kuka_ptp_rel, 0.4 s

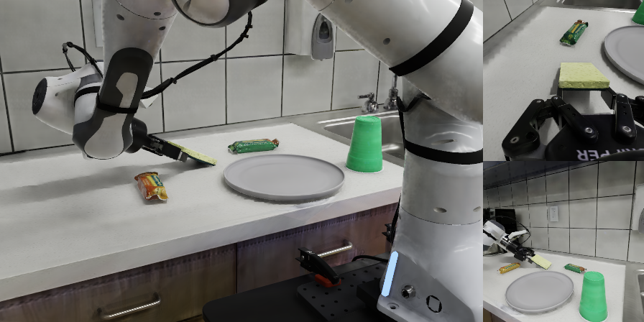R joints 66 53 -37 -95 -29 115 -56, 600 181 41, 25 -82 -51, -96 -30 0, 64. Camera -455 546 402, 84 -43 -32, -45 -89 0

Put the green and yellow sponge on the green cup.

PTP_REL {A1 6.56, A2 -4.47, A3 -5.70, A4 -6.74, A5 -7.56, A6 -6.04, A7 1.79}
GRIP(23.3)
